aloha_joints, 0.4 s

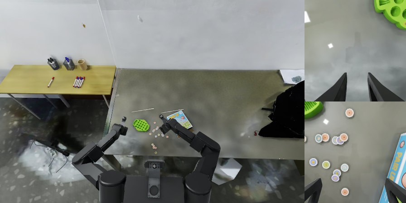R joints -52 26 70 -83 -57 -8 66, 501 -73 83, 26 25 -93, 69 -72 0, 85. L joints 38 -46 -54 96 56 25 -72, 455 274 81, 27 -5 -96, -25 -97 -2, 28. Camera -82 -12 1330, 56 4 -83, 4 -100 -2
[0.655, -0.807, -0.939, 1.678, 0.979, 0.433, -1.255, 0.28, -0.907, 0.455, 1.216, -1.456, -0.988, -0.135, 1.159, 0.85]

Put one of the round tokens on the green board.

[0.697, -0.665, -1.006, 1.685, 0.913, 0.492, -1.304, 0.29, -0.849, 0.608, 1.116, -1.572, -0.995, -0.169, 1.154, 0.86]
